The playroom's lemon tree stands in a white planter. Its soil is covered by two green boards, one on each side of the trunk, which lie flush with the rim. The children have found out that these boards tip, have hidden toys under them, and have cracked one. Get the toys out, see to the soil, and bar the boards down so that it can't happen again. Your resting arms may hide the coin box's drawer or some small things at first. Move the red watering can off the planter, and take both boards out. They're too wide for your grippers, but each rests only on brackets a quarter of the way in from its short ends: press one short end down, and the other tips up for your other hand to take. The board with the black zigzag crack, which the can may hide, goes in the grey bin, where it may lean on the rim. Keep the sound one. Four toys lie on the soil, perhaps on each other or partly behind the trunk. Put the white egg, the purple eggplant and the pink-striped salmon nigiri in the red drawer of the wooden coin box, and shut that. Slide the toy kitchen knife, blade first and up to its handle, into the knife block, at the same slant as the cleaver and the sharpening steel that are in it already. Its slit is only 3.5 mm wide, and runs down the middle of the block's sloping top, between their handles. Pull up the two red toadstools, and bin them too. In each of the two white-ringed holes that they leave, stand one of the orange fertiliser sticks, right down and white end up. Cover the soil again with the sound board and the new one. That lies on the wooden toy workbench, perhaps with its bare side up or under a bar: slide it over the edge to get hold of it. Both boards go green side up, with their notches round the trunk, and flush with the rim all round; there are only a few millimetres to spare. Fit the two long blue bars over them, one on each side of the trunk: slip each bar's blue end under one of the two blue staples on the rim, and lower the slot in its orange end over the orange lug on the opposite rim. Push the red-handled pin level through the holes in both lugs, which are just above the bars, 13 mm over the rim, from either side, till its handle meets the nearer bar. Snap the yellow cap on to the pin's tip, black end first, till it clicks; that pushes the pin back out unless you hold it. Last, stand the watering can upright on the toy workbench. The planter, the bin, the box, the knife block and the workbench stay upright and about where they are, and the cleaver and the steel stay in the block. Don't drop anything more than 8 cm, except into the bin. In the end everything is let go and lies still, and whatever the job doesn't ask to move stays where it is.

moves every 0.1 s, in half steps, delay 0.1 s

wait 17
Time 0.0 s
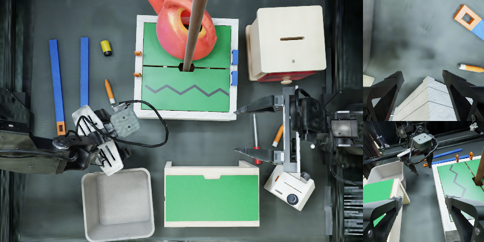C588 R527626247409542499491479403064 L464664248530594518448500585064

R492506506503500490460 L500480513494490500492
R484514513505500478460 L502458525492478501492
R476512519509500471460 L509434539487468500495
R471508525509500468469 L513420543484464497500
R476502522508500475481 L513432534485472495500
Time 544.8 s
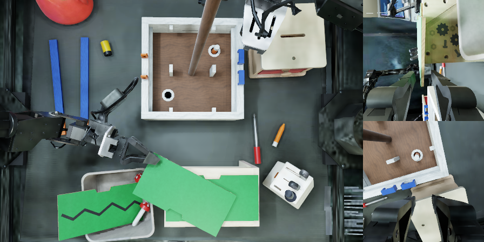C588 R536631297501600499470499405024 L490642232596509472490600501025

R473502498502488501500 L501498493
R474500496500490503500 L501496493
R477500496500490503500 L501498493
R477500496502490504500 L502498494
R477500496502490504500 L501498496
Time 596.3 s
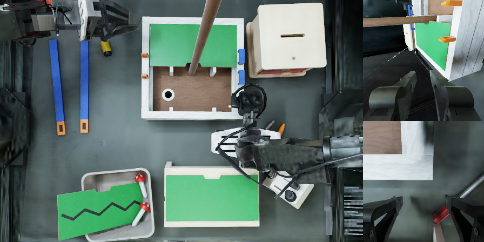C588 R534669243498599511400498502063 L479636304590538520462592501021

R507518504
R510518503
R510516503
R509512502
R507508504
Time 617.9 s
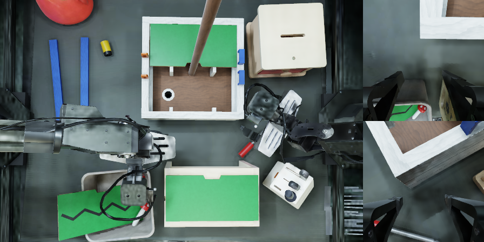C588 R544667257456587525448498414063 L480661237500598482600500502063

L498522493
L498518493
L498516493
L498514493
L498512493
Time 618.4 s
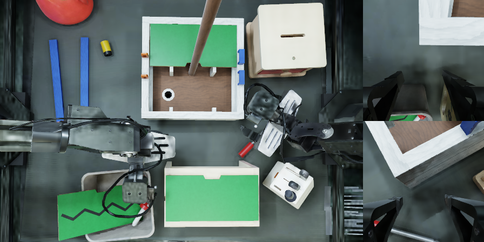C588 R544667257456587525448498414063 L480665237500598482600500502063

L498512493
L498514493
L498510493
L499504492
L498502493
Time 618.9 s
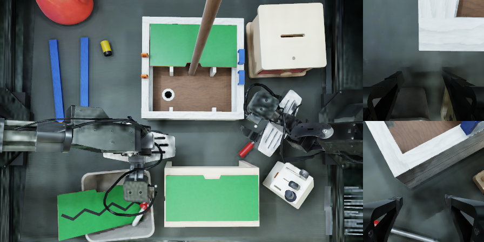C588 R544667257457587525449498414063 L480667237500598482600500503063

L498502493
L498502493
L498500493
L498500493
L498500493
L498500496
L498500496
L498500496
L498500496
L498500496
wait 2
R500506497 L503504497
R500512497 L503508497
R500516497 L503512497
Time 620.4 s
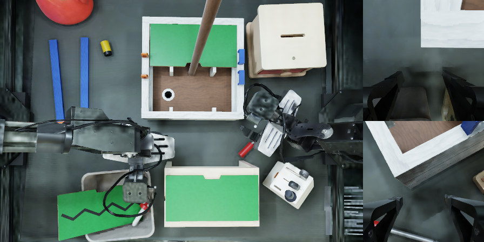C588 R544667257456587525449499414063 L480668236500598481600500502063

R500514497 L500516497
R500514497 L500516500
R500512497 L500514500
R501512498 L497514500
R501512498 L497514500
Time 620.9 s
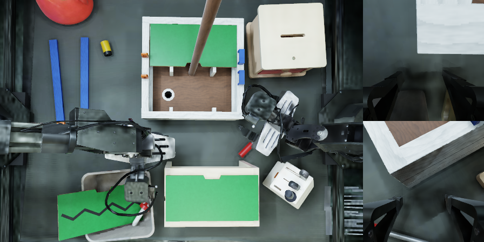C588 R543670257457587525449499414063 L480671236501598481600500503063

R501512498 L499514502
R501512498 L499514502
R500506500 L499510502
L499506502
hold
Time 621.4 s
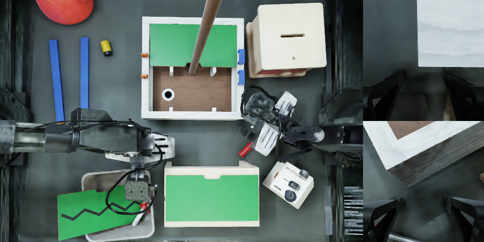C588 R543672256456587524449499414063 L480673236501598481600500503063

hold
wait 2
R501502498500502500460 L502502501502502501460
R501500498500502500460 L502502501500500500460
R501500498500500500460 L502500501500500500460
R500500500500500500469 L502498501500500500469
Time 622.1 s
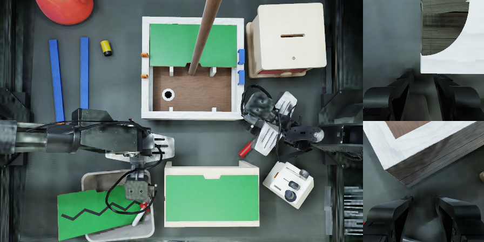C588 R544672257457587525448498414025 L479673236500598481600500502025

R498498499500498500482 L502498501500500500482
hold
hold
hold
hold
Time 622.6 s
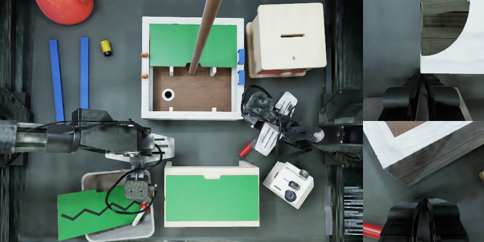C588 R544672257457587524448499414000 L479673236500598481600500502000

hold
hold
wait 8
R500482500500500500540 L498500499500500500540
R500462500499500502540 L500500500500500500540
R513456498497510503540 L500500500500500500540
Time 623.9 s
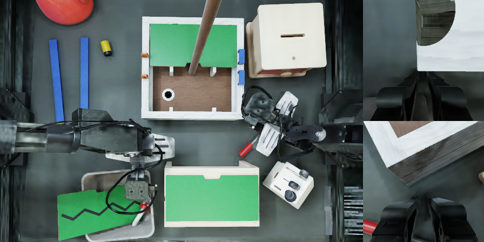C588 R544671256457587524450500413020 L480673236500598481600500502020

R524460497496518502534 L500500500500500500534
R549476495496526499520 L500500500500500500521
R570490492494530498508 L500500500500500500509
R565500492495526496500
R552504497495530496500
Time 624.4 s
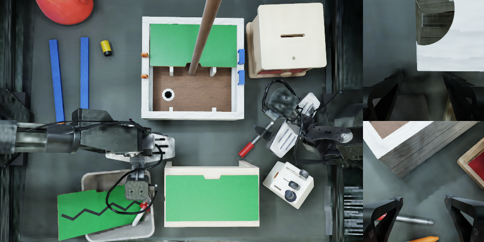C588 R553664257461587529437497423063 L480673236500598481600500502063

R544504501494536495500
R530504505494540495500 L497502510506500500500
R519504508492542493500 L496502520510500501500
R508500509494542495500 L495500527516500500500
R499498510494544495500 L495500527516500500500
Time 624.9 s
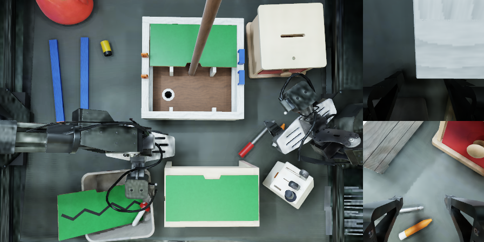C588 R560664258473590534417496444063 L480673238500599485600500502063

R498498511493546496500 L494484519511500499500
R498498511493546496500 L492468512507500501500
R498496511494544498500 L480446504
R498496511495542496500 L470432501
R495498509495534496500 L459426496
